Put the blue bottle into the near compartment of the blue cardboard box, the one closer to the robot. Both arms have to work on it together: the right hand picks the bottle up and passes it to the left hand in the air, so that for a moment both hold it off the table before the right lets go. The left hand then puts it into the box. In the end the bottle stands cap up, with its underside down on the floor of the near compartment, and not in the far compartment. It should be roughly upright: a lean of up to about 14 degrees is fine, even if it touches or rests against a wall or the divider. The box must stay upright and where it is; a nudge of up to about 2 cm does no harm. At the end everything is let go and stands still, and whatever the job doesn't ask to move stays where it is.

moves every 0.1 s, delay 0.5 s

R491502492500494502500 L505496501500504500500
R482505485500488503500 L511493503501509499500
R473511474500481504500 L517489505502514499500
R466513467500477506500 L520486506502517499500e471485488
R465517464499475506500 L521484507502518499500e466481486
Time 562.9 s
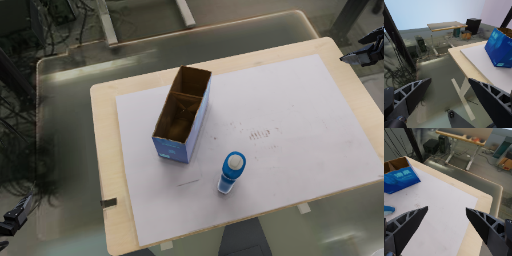C564 R599626364460582541572500570080e623585260 L391655283513558581599499484080e441647188

R466518464500475506500 L521489504500518499500
R464518465500475507500 L523488505501519499500
R465519464499475506500 L522485507502519499500e468480499
R463520465500475506500 L522486506501519499500e466475498
R461520466500474507500 L521488505500518499500
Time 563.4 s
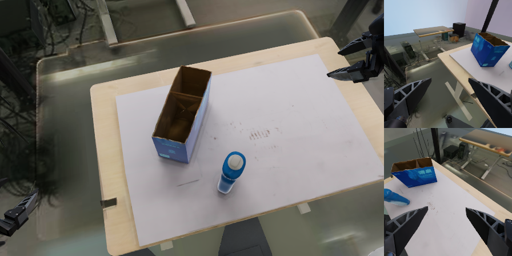C564 R584629351441576525543504590080e624584258 L400648285534554577592498461080e432643187

R462521465499474507500 L522488505501518499500
R461522466500474507500 L522485507502519499500e470472508
R461523466500474507500 L521486506502519499500e469469510
R461523466500474508500 L520487506501518499500
R460524467500475507500 L521487507501518499500
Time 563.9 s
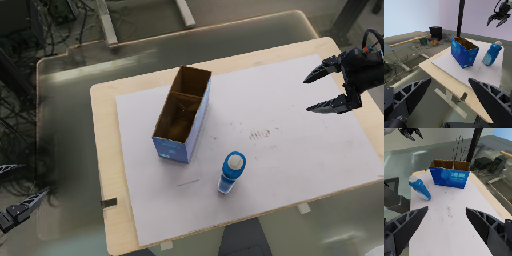C564 R566638334427568495498505600080e623587260 L412641288559551562573497432080e416632187

R459525466499476506500 L522485507502518499500e474465521
R464520473500486504500 L516488505501514500500e479468517
R470513482501495502500 L510493504500511501500
R486507490 L505496503500506500500
R496504494 L501498502
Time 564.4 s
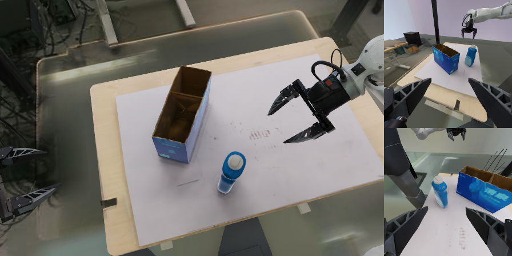C564 R548650317429560462454502589080e619595266 L425633291579546541546499411080e403620192

hold
hold
hold
R490511493
R480522486
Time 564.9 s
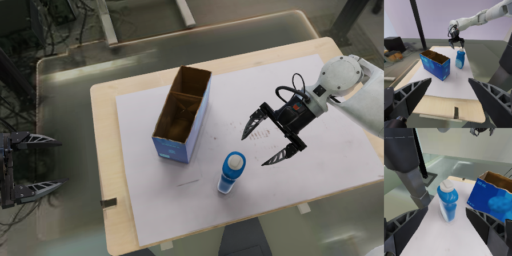C564 R537656308433557453443500582080e615599270 L430629292585545528531500405080e397610199

R471530476
R466532473
R472525477
R480516483
R491507492500500500460
R497503495500500500460
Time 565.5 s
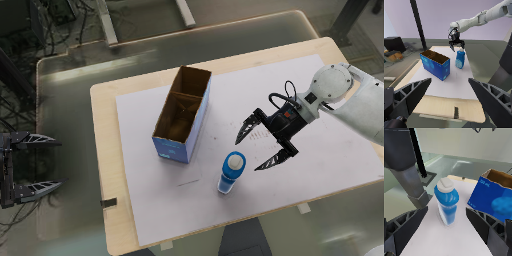C564 R530663305432558455444499583080e614601270 L430629292585545528531500405080e397610199

R500501499500500500460
R500501500499500500460
R501501499499500500460
R500501499500500500460
hold
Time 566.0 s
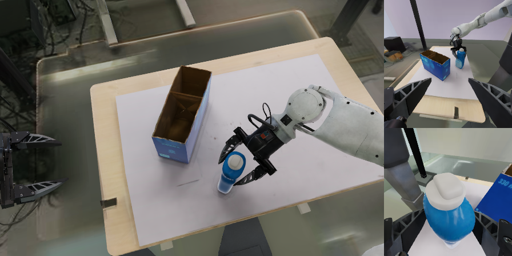C564 R522671298432558454443500582059e613605271 L430629292585545528531500405080e397610199

hold
hold
hold
R500489500 L512491503
R499477500500501500490 L524482506501501499500
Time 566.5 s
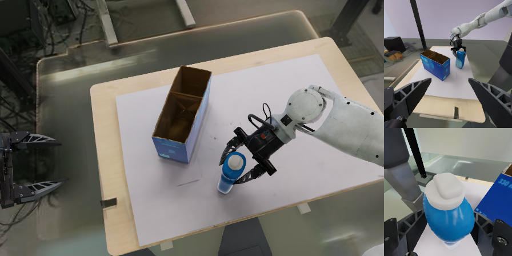C564 R522671298432557454443500583058e613605271 L430629292585545528531500405080e397610199

R495458504500503501460 L541470509502502499500
R492445508501505501460 L551463513501502498500e495492514
R487442511502505501460 L557460513502503498500e496492521
R483444513502505501490 L556463512501503499500
R477446514502504502490 L559463513502504498500
R473448516502504502490 L560464514503504498500
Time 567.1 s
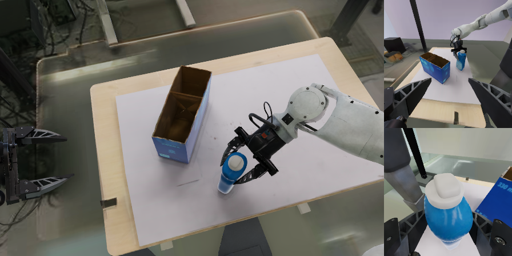C564 R521664297432557454445502584055e614602270 L438623295585544528532499405080e396610202

R468451517501504502490 L563469514502503498500
R465452519501503502490 L565474514502503498500
R469462517502502502490 L554486511502503498500e515506536
R474469513502502502490e485495518 L541496507502503499500e512504524
R486483507e493494510 L521502503
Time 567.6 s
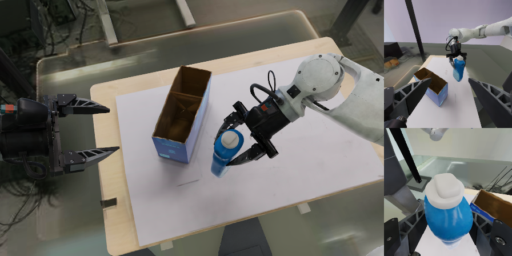C564 R513639303428558462454502589055e614598272 L466605302588540525528499404080e398612215

R494489503 L508500500
R499494501
R499495500
R499495501
R499495501
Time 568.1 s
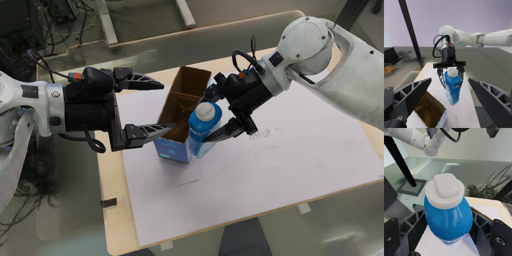C564 R501625310426558466459501591055e608597280 L489599308590538523525500403080e404615231

R499496500
R499497500
hold
hold
hold
